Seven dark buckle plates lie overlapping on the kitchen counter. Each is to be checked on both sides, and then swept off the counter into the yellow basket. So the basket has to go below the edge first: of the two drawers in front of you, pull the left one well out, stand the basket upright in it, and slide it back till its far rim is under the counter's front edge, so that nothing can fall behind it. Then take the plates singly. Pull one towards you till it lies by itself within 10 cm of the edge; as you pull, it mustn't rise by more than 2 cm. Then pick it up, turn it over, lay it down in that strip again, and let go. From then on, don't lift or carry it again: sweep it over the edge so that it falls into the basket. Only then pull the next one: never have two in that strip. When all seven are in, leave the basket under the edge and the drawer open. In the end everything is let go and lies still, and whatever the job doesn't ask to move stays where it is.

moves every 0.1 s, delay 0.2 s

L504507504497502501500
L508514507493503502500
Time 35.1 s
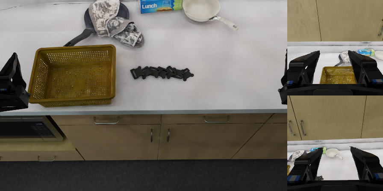C560 R575596331502496600600501498067 L426597330496497600600502505067

L514526512488506504500
L518532515485508505500
L515524513488507504500
L514524512488506505500
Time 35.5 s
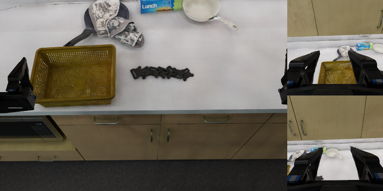C560 R575596331502496600600501498067 L428604332500507600600504500067

L515527512487507506500
L514522510489506505500
L513523509488506506500
L513527509487506506500
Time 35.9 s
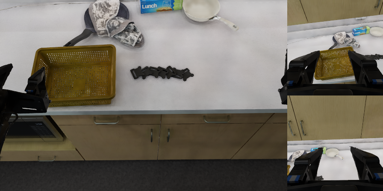C560 R575596331502496600600501498067 L433615336506525597599509491067

L512522507489506505500
L511524506489506505500
L511528506487506507500
L509522505490505506500
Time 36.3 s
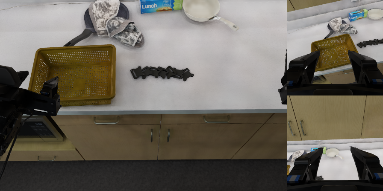C560 R575596331502496600600501498067 L437626337510540591598513484067

L509523504490505507500
L509527503488506508500
L508521504491505507500
L508523502490505508500
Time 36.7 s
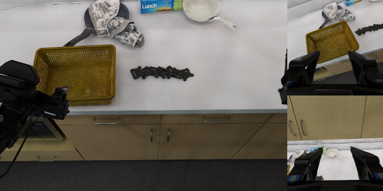C560 R575596331502496600600501498067 L439637338511555583595518476067

L507528502489506510500
L505520502492504508500
L505522502492505510500
L504527501490506513500
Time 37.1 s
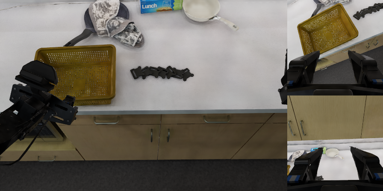C560 R575596331502496600600501498067 L441648337510569572592522467067

L504519502493505510500
L502520502494506512500
L501525502492507513500
L501532501491509517500
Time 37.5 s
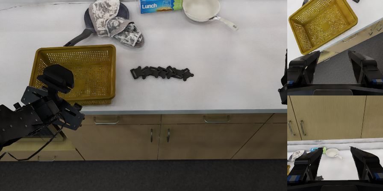C560 R575596331502496600600501498067 L442658336504578563587528459067

L502533501491509518500
L501531502493510519500
L501530504494511519500
L502529506496512518500
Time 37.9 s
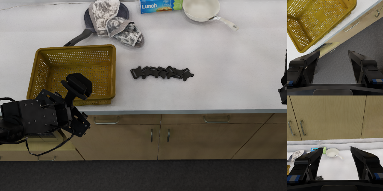C560 R575596331502496600600501498067 L442671335493585552576538448067

L503529507497513518500
L505529508499514518500
L508529509500515517500
L512529510502517515500
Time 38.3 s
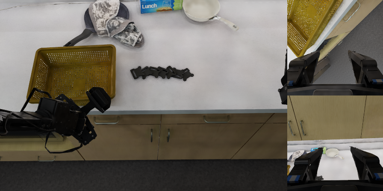C560 R575596331502496600600501498067 L442683335481586547558548434067

L515529510503518514500
L519530509504520512500
L522530508505521510500
L518518507504515506500
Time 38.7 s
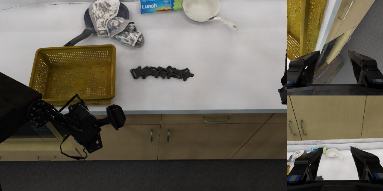C560 R575596331502496600600501498067 L445696336475583550535556425067

L520517505504514504500
L522520503504515503500
L521518502504514502500
L518522508503510500500
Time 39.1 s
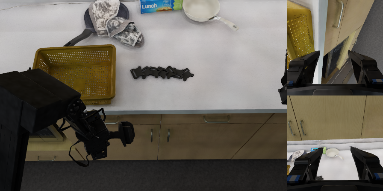C560 R575596331502496600600501498067 L451706337478580556515559421067

L513527514503507497500
L510530516502505496500
L507529518502505496500
L505526517502504497500
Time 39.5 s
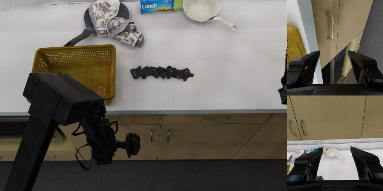C560 R575596331502496600600501498067 L457717337486580559504560420067

L505522516502503497500
L505517515502502497500
L504511514502501497500
L503507513502500497500
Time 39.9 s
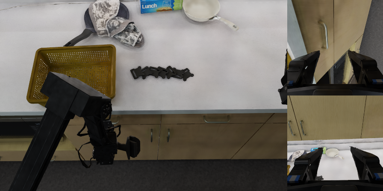C560 R575596331502496600600501498067 L459728340491581558500559419067

L503504512502500498500
L502503511503500498500
L502502511503500498500
L501501511503500498500
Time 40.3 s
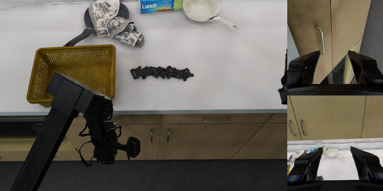C560 R575596331502496600600501498067 L460734342493581558499558419067

L502500511502500498500
L502499511502499498500
L501497510503499498500
L501494509503499498500
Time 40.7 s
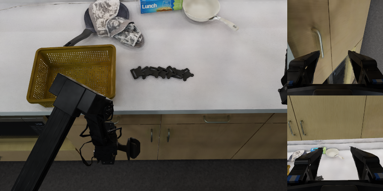C560 R575596331502496600600501498067 L460736343495581558498558418067

L500492509503498499500
L500492509503498499500
L501492509503498499500
L501492508
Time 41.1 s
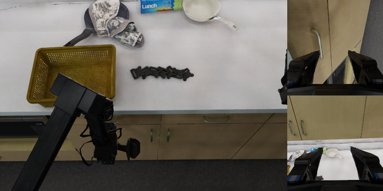C560 R575596331502496600600501498067 L460737343495581558499558418067

L501493508
L502493508
L502494506
L502496504
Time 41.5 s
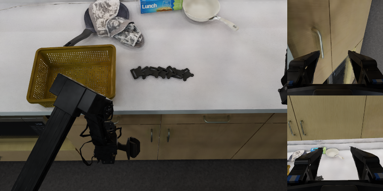C560 R575596331502496600600501498067 L460737343495581558499559419067

L501498502
hold
hold
hold
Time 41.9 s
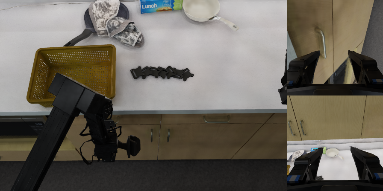C560 R575596331502496600600501498067 L460736345495580560500560420067

hold
L500505503
L500509507
L499518511
L497527513500501501500
L497531513
L497531513
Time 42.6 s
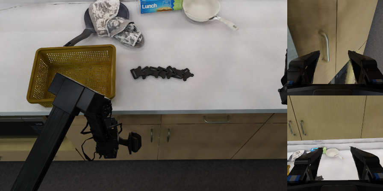C560 R575596331502496600600501498067 L461737349496579561501561421067

L497524502497500500500
L497519491495500500500
L498512482494500501495
L498508477495500501495
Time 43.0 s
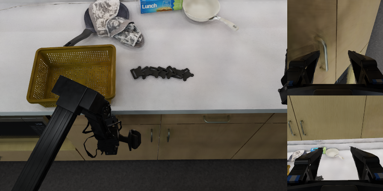C560 R575596331502496600600501498067 L461745354496579561501561421067

L499505465494500502487
L499502454493500503489
L500504454492500503493
L500505448491500504488
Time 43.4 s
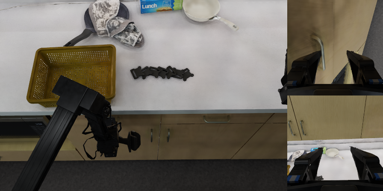C560 R575596331502496600600501498067 L460745352495580560502560420060

L500503446491500504489
L499503444491500504492
L500503440490501505488
L500502440490501505489
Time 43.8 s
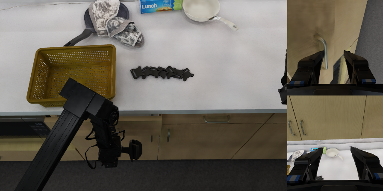C560 R575596331502496600600501498067 L460744339491583554504555416046

L500502440490502505493
L500502439491502506491
L499502440492502506492
L500502442492502506494
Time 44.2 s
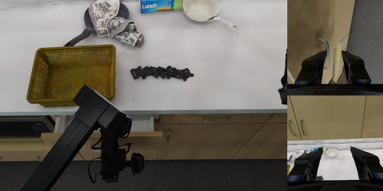C560 R575596331502496600600501498067 L460743324487587548504549413035

L498502442493502506500
L495502443494501506500
L493502444495501507500
L490503444495502508500
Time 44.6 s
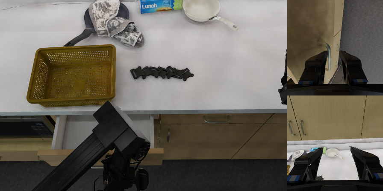C560 R575596331502496600600501498067 L463743309483588544504545411029

L490503444495502508500
L490503446496501507500
L490504446496501507500
L490504447496502507500
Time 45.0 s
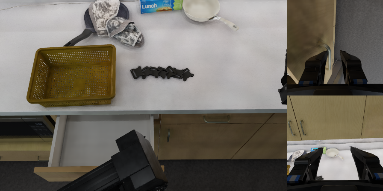C560 R575596331502496600600501498067 L463743293478589541504543410029

L489503448496502508500
L489503449496502508500
L490504450497500507500
L490504461498499505500
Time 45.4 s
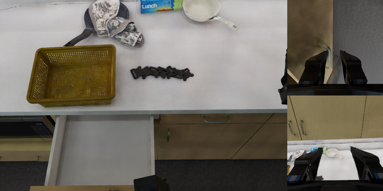C560 R575596331502496600600501498067 L463743277473588539503541409029

L491504469498500504500
L491504475498500504500
L495494481499500504500
L498485484
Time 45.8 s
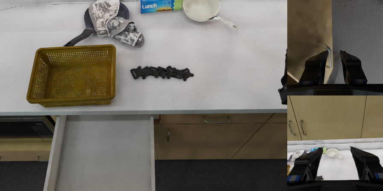C560 R575596331502496600600501498067 L463743265469588537501539408029

L501471489
L499461492
L494452495
L490447497
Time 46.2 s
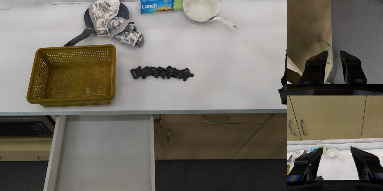C560 R575596331502496600600501498067 L466737260468588535501537407028

L489445498
L487446499
L487446505
L488446511
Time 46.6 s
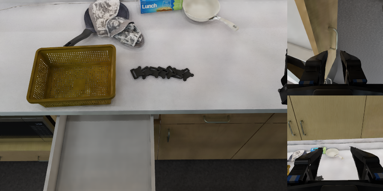C560 R575596331502496600600501498067 L466719259468588535501537407028

L488458522
L487470532
L486481532501499503500
L487486534
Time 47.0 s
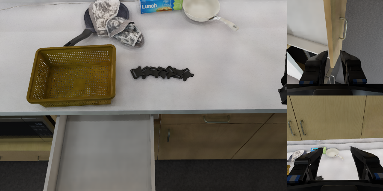C560 R575596331502496600600501498067 L466702263469588536501538407028

L487488536
L487489538
L487489539500500503506
L488489539499501503506
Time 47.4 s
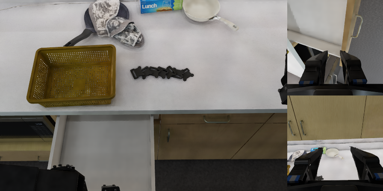C560 R575596331502496600600501498067 L464696276469588536502538408028

L489489537
L489490536
L490490537
L493490537
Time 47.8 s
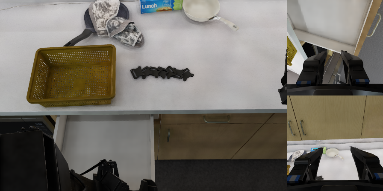C560 R575596331502496600600501498067 L461691290467587536501538408033

L494490538500500501506
L494491538500500501506
L494492537
L493493538499500501500
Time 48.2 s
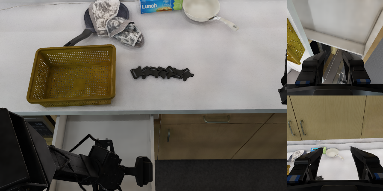C560 R575596331502496600600501498067 L458687303466587536501538408037

L491494538498500501500
L491495537498499501500
L489496537497498501506
L488497537497499501506
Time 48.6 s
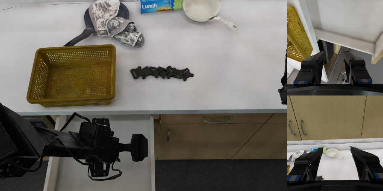C560 R575596331502496600600501498067 L456684315465587535500537407039

L487498536497498502500
L485500536496498502500
L484500536496498502500
L484501535496498502500
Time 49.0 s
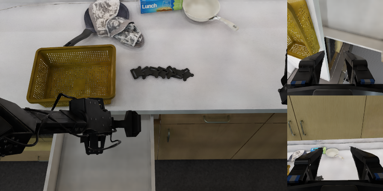C560 R575596331502496600600501498067 L450681329463587532501535406044

L485501534496498502507
L488502530496499502507
L490502526497499501500
L492503521
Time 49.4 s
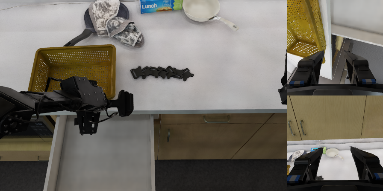C560 R575596331502496600600501498067 L444679341461588527503531405048

L494504518498499501500
L497504512
L498505510
L497505508
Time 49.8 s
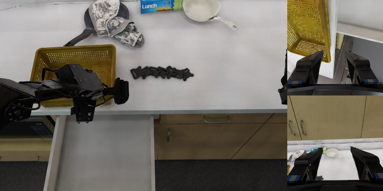C560 R575596331502496600600501498067 L441678348459588525504529404050

L497504509498501501500
L497504509
L497504509
L498505510498500500500
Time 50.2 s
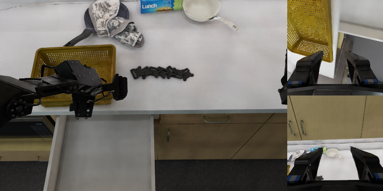C560 R575596331502496600600501498067 L440678351459588524504528404050

L498505508
L500505504
L501505502
L501505502
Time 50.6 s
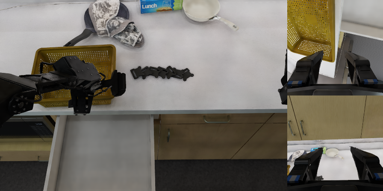C560 R575596331502496600600501498067 L439677353459588523504527404050

L501505502
L501505502
L501504502
L501502502
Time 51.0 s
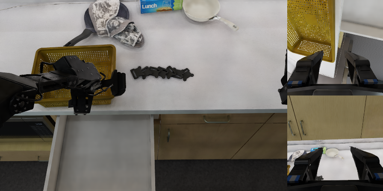C560 R575596331502496600600501498067 L439678353458588523504527404050

hold
hold
hold
hold
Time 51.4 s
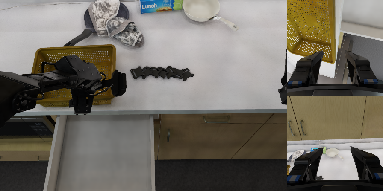C560 R575596331502496600600501498067 L439679353459588522504526404050

L497507502
L494514504
L489525508500499500496
L486532511
L488527510
L488527509501500500491
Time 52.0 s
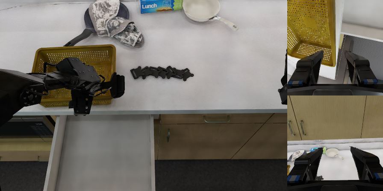C560 R575596331502496600600501498067 L437685355458588522503526403048

L488529509501500500491
L488528508501500500489
L488524507500499500493
L493514504500499500464
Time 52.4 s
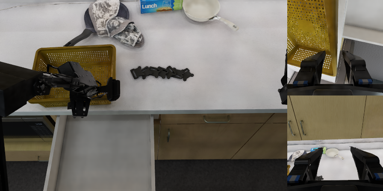C560 R575596331502496600600501498067 L432695359458588523503526404038

L497507502500499500466
L500501501501500500480
L500499500501500500490
L500499500501499500490
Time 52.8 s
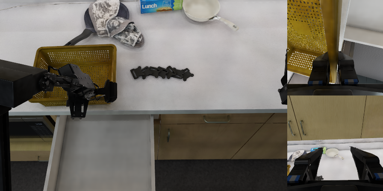C560 R575596331502496600600501498067 L430700360458588522503526403011

L500500499500499499490
L501494498
L500487498
L500473495
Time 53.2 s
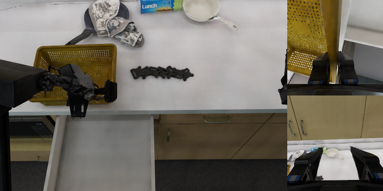C560 R575596331502496600600501498067 L430700361458588523503527404011

L499461492
L500460493
L500466493
L501479494
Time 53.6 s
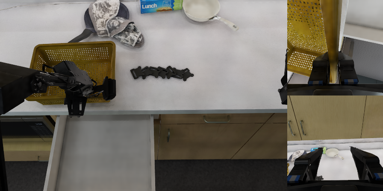C560 R575596331502496600600501498067 L430693359458588522504526403011

L502488497
L502494498
L502494499
L502494499
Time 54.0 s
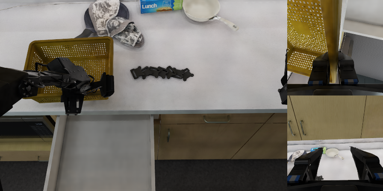C560 R575596331502496600600501498067 L429687357458588521505526404011

L502494499
L502496500
L501498500
hold
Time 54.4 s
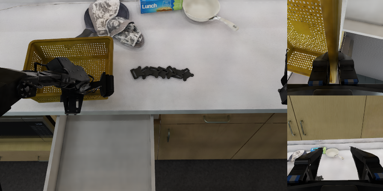C560 R575596331502496600600501498067 L429686357458588522505526404011

L502499500
hold
hold
hold
hold
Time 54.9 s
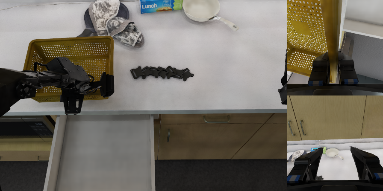C560 R575596331502496600600501498067 L430686357458588522504526404011

hold
L503500491
L505501481
L509502470
L511503463500501500490
L512503462
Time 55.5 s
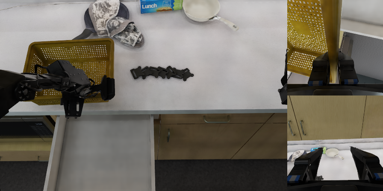C560 R575596331502496600600501498067 L431686353458588522504526404011

L511504461
L510504460500502500490
L510504460
L510505459
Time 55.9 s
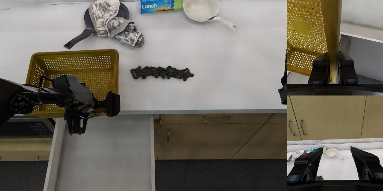C560 R575596331502496600600501498067 L435687340459588523504527404011

L510505458
L510505459
L509505458
L508506457498501501490
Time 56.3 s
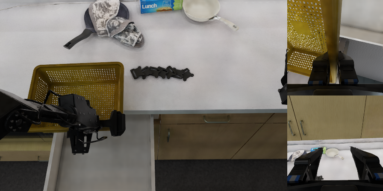C560 R575596331502496600600501498067 L439687326459588524503528404011

L508506458
L508507457
L507507456499501502490
L507506458
